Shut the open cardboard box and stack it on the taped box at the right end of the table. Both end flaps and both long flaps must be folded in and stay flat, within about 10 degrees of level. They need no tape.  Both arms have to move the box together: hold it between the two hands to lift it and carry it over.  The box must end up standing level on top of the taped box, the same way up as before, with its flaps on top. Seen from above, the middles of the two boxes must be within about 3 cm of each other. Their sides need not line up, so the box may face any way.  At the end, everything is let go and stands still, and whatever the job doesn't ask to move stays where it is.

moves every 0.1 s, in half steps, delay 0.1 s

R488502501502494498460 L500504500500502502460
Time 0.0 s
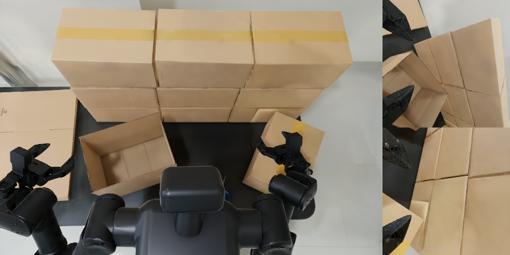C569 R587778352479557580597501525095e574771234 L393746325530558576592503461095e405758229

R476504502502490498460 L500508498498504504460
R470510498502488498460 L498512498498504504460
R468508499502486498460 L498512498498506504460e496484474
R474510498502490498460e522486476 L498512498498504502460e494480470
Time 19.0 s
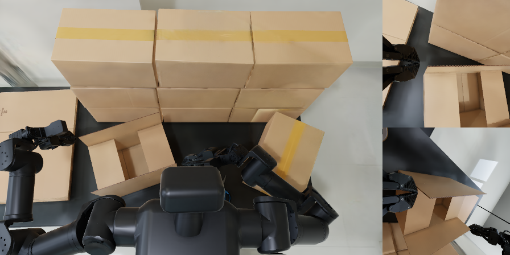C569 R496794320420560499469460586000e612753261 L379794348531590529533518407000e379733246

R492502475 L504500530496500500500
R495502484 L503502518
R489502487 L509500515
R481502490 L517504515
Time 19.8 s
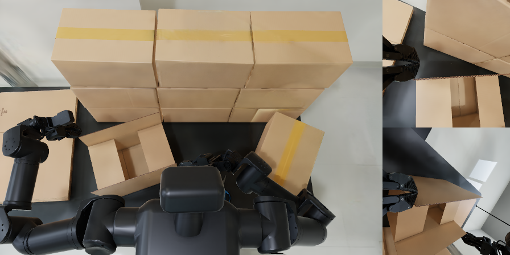C569 R490793313420560498469460586000e610755259 L384794357531591527534516407000e376730253

R483502513 L521498484
R477500518 L522500480
R478500520 L522500480
R483498515 L517500485
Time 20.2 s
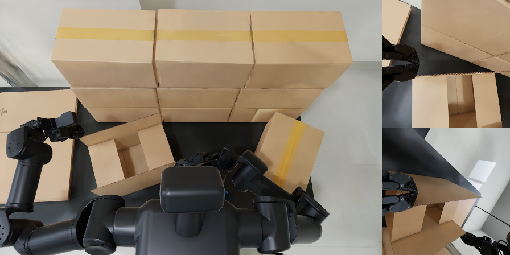C569 R487793315420560498469461586000e606758262 L388793355531591528533517407000e377731251

R487500517 L514502481
R488504521 L512502475
R486504525 L516504471
R484504525 L516504473
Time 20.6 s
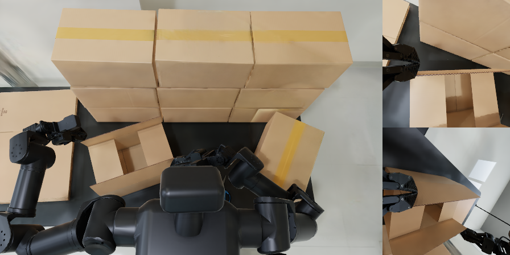C569 R484793318420560498469461586000e603760265 L391792351531591528533517407000e378733247

R486504523 L516504473
R488508523 L512506473
R490510523 L512510473
R490512523 L512514471
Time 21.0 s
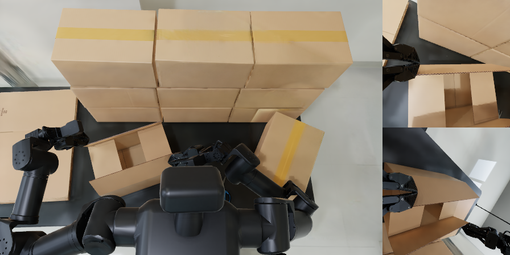C569 R481794322420560498469461586000e600762268 L394793346531591528533517407000e380735242

R490512523 L512514471
R490512525 L510514471
R493508517 L506510479
R495510516e484508505 L507512481
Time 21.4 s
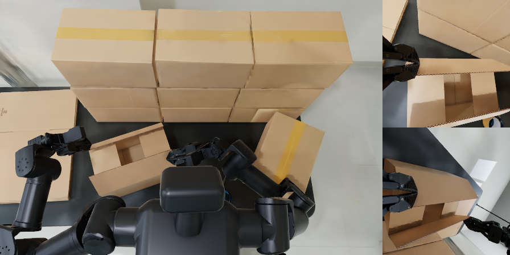C569 R480796327420560498469461586000e597763271 L396795341531591528534517407000e382737238

R493514517e482508505 L506516479
R494518523 L508520475
R494518523 L508520473
R494518523 L508520473
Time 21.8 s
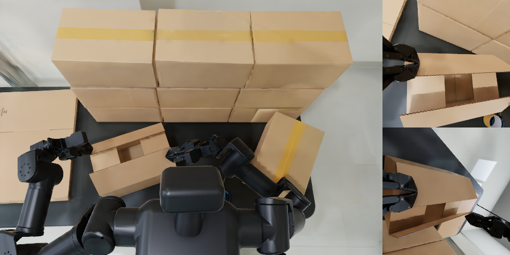C569 R478799330420560498468461586000e594764272 L397798337531591527533517407000e384738234

R495510514 L505514482
R497514512 L503518486
R495520512 L503522488
R497526514 L505530484
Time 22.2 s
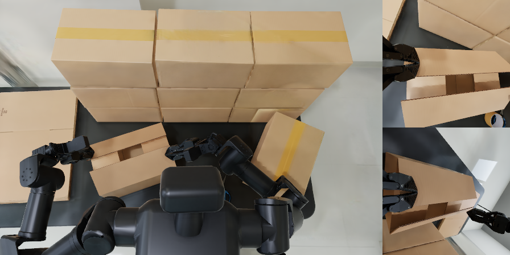C569 R478802332420560498469460586000e592765274 L398801334531591528533517407000e386739230

R497524514 L505532482
R497520514 L505526484
R497522512 L503528486
R497524510 L503530490
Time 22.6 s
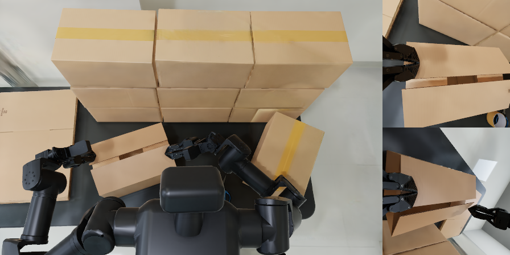C569 R477806334420560498469461586000e591765275 L399805332531591528533517407000e387740228

R499528510 L503534488
R501520508 L501526490
R501520508 L501528488
R499524510 L501530488
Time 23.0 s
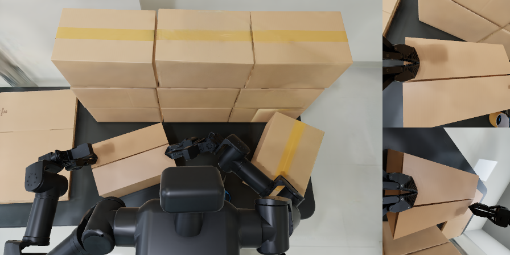C569 R477810336420560498469461586000e590766276 L399810330531591528533517407000e388740227

R499522508 L503526488
R505502512504502500500 L497506484504500504500
R509486517506502500500 L490492481513500507500
R514480521508502501500 L488484477517498509500
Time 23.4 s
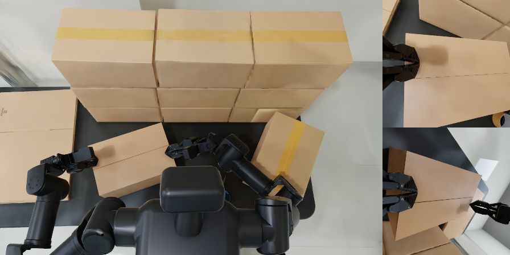C569 R477812337420560499469460586000e589766276 L399812329530591530533520408000e390740224

R509488515 L493490483510498505500
R511490515506500500514 L493492483511498507514
R512488519506500502506 L489490483515500509506
R514486523508502501500 L488492477515500507505
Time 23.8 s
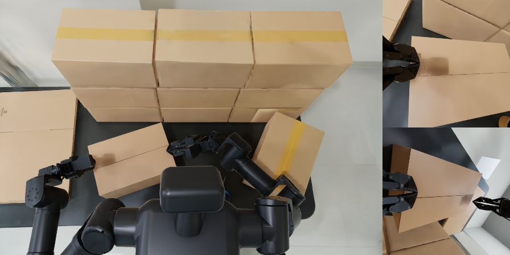C569 R479809340419559502469456584003e591765276 L397810326525588540532531411004e395740216

R512492521506502500500 L486494481511498507500
R509494517506500500507 L489496483509498507506
R510494519504500502508 L491496487510500505507
R514498521504502500506 L491500485508500505506
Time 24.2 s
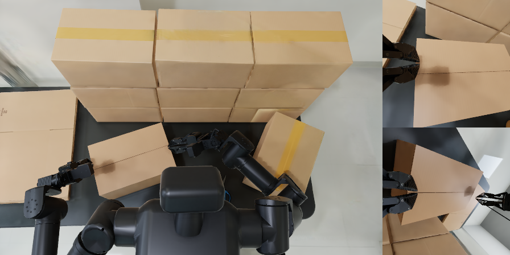C569 R480807343419558504470452582006e592764277 L395808323521585548531540414007e400739209

R512500519 L489502485506498505500
R509498515504502500500 L491500487506498503500
R507498515 L493500489506500503500
R509500513504500500500 L491500491506500503500
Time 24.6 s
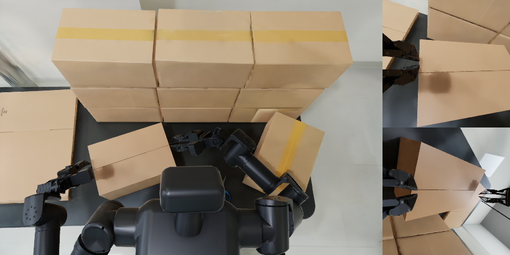C569 R482807346419558506470451582009e593763278 L394807321518583553531546417010e404738205

R507500511 L493502493
R507502511502502500508 L493502491502500502508
R505500512502502500508 L493502493504500504508
R507500511502502500507 L493502491504498504506
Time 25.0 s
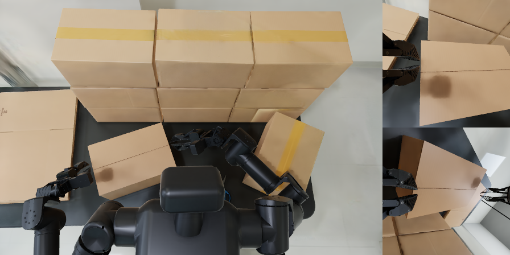C569 R483807347419558507471449581013e593763278 L393807320517581556530550418014e405737203

R507500511 L495502492
R507502511502500500500 L496500494502500502500
R505500510 L496500494
R505500510 L495502492502500502500
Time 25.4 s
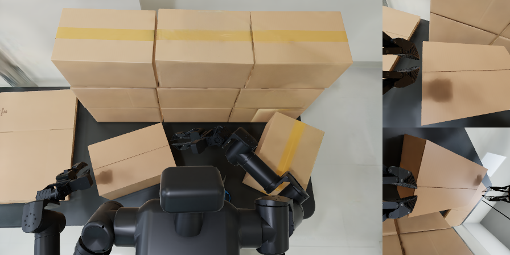C569 R484807348418557507470448580017e593763279 L392807319516580557529552420018e407737201

R505500508502502500500 L496502494502500504500
R505500508 L495502492502500504500
R505500508 L498500494
R505500508502500502500 L496502494502500502500
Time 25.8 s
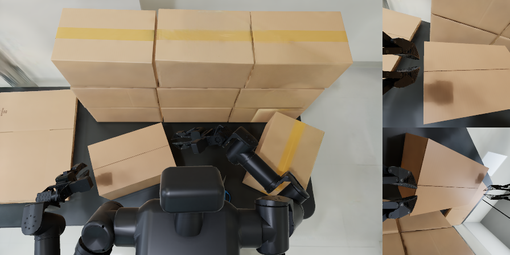C569 R484806349418557508471448580017e593763279 L391807318514579559529554421018e408736200

R505500508 L496502494
R507502509 L495502492502498502500
R505500510 L496500494504500502500e511502493
R505500510502502500500 L498502494
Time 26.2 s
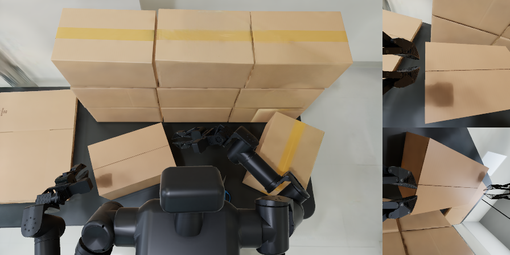C569 R485806350418557508471447580017e593762279 L391807318514578561528556422018e409736199

R503500508 L494502497
R502500504
hold
hold
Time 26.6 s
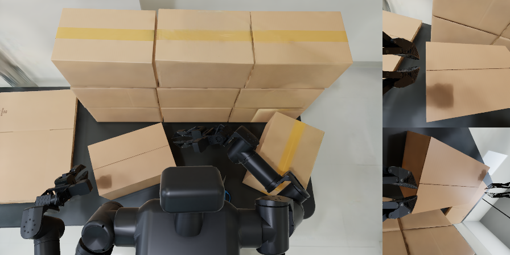C569 R485806351418556509472446579017e593762279 L390807317514578561528556422018e410736199

hold
R502512502 L498510500502498502500
R502524504 L498522500
R502534502500500496500 L502530498
R498532500 L500528500
R496528502 L500528500
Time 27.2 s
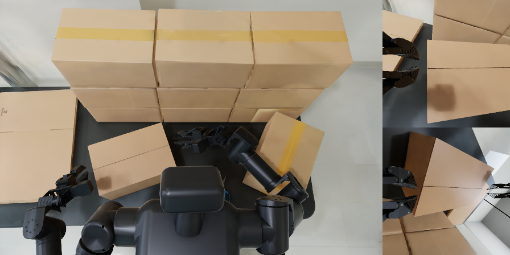C569 R486811352419558510471446579017e593763279 L389811317512577562528557423018e411737199

R498530502498502500500 L502530500500500502500
R498532502 L504530500
R498530498 L504528500
R498526498498500498500 L502522500
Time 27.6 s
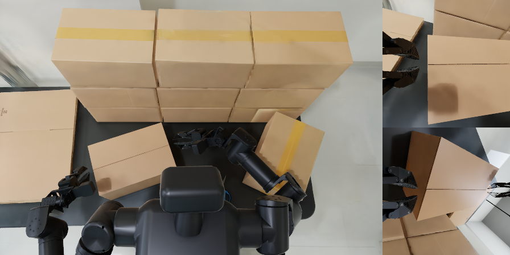C569 R485816352419558510472446580017e591763280 L389816317511577562528558423018e410739201

R496522500 L504522502
R494520500 L506522502
R496520498 L508522501
R496518498 L508520501
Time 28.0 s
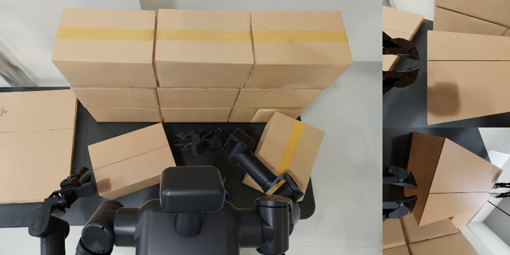C569 R485821352419558510472447580017e590764280 L389820317511577562528558423018e410740202

R496518498 L508518501
R496516498 L506518500
R496510498 L504512500
R494506498 L506508502
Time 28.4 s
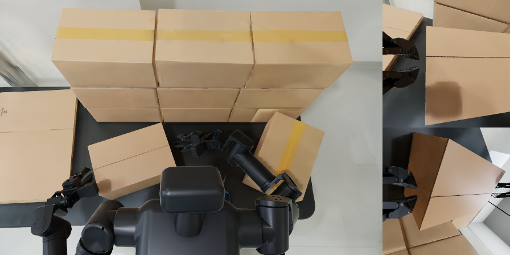C569 R484824351419558510472447580017e589764280 L390823318511577562528558423018e410741202

R492506499 L510508503
R490508497 L512508503
R490506497 L510508503
R490506497 L510506503
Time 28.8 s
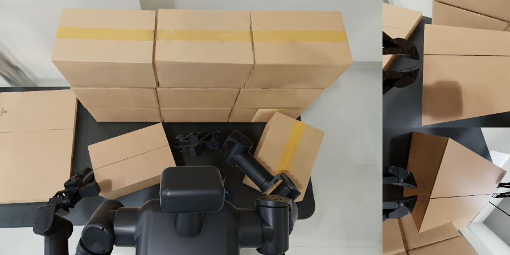C569 R483825351419558510472447580017e588765281 L391825318511577562528558423018e411742203

R492506499 L508506503
R494506498 L508506501
R496504500 L506504502
R494502498 L506504502
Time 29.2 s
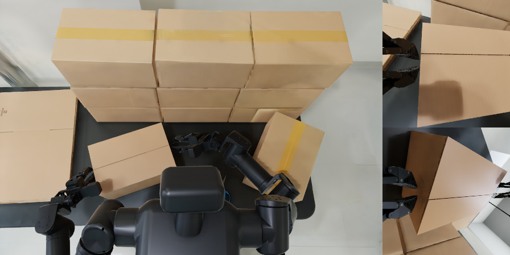C569 R482826351419558510472447580017e587765281 L392826318511577562528558423018e411743203

R494500498 L508502501
R492500499 L508502501
R492500499 L508502501
R492498497 L508502501
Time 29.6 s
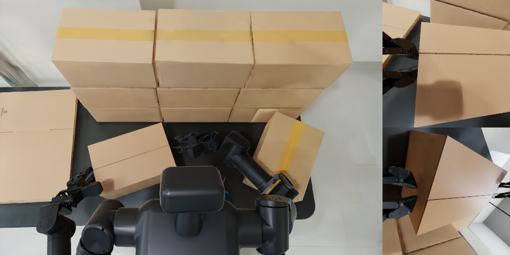C569 R481827351419558510472447580017e586765281 L393826319511577562528558423018e411743203

R494498498 L508500501
R494500497 L508500501
R494502497 L506502502
R492500497 L508502501
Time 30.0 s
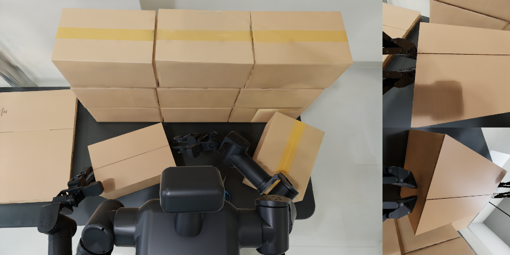C569 R480826350419558510472447580017e586765281 L394826319511577562528558423018e412743203

R492500497 L508502501
R492500495 L510502501
R492500495 L512502501
R492500495 L510500501
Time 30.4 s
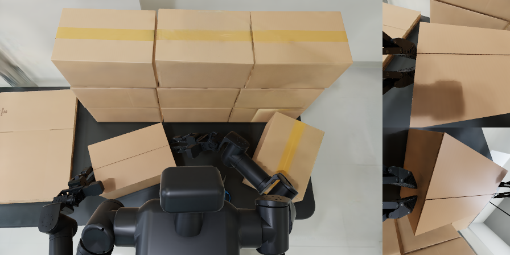C569 R480827351420559510472447580017e585766281 L394826319510577562528558423018e412744203

R492498495 L510500501
R494498495 L510500501
R494498495 L510500501
R492498495 L510500501
R494498495 L510500501
R494498495 L510500501
R494498495 L510500501
R494498495 L510500501
R494498495 L508500501
R494498495 L508500501
R494498495 L510500501
R494498495 L510500501
R494494495 L510496501
R494490495 L508492501
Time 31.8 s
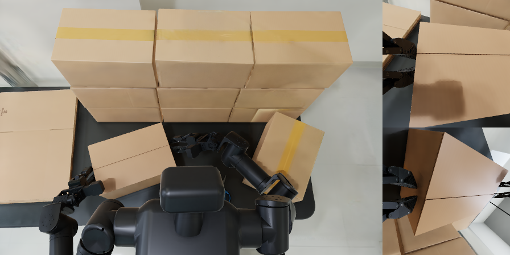C569 R480827351420559510472447580018e586766281 L394826319510578562528558423018e412744203

R493482493 L508484501
R491474493 L506478503
R491466493 L506470503
R493462493 L508466503
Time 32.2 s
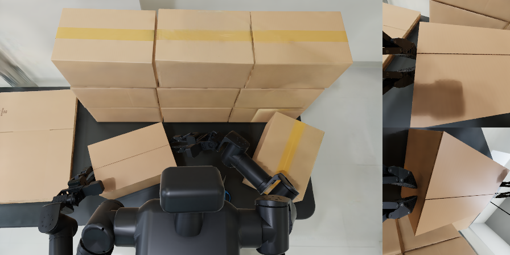C569 R480825351420560510472448580018e586765280 L394824319510578562528557423018e412743202

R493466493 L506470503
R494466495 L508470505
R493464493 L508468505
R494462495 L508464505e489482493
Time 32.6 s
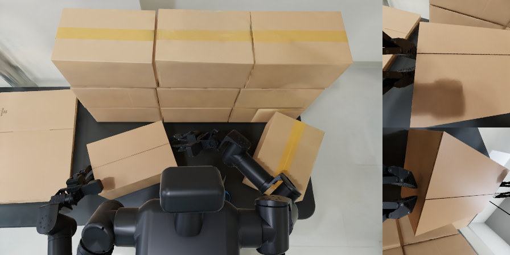C569 R481819351420559511472448580018e588765280 L395819319510578562528557423018e413741201

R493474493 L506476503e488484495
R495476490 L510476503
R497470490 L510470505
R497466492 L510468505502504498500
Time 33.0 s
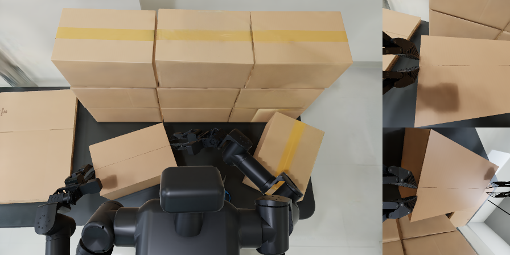C569 R481814351420559511472447580018e589764279 L395814319510578562528557423018e412739200

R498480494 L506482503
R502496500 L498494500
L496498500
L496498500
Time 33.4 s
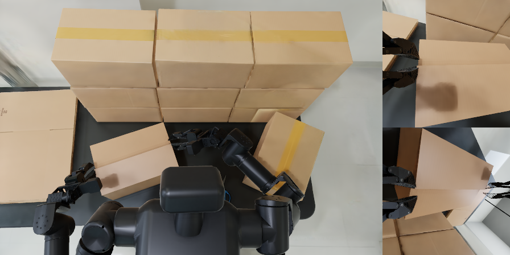C569 R480811350419558510472447580018e590764279 L397811320513577562527557423018e412738200

L496498498
L496498498
L496500498
L496500498
L496500500
L496500500
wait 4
R512498503 L496500496
R525498506 L491498493
R529498508 L491498491
R526492502 L491500491
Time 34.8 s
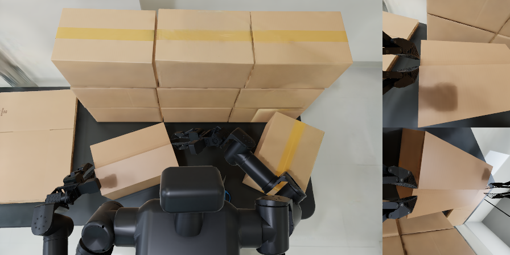C569 R483810350419558509472447580018e592763279 L396810319512577562527558423018e411738199

R526486496 L491502491
R522484496 L491502491
R511482491 L494502495
R503478486 L494500497
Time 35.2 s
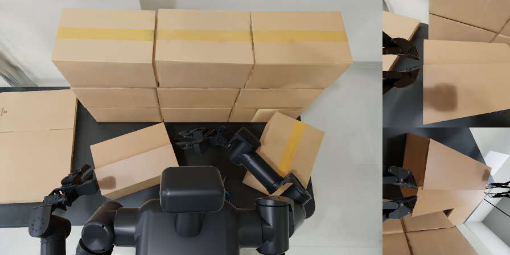C569 R487807350419558510471447580018e595762278 L394810318512577562527558423018e411737199

R499476482 L496500498
R501482486 L496502498
R491490485
R482496481 L498500498
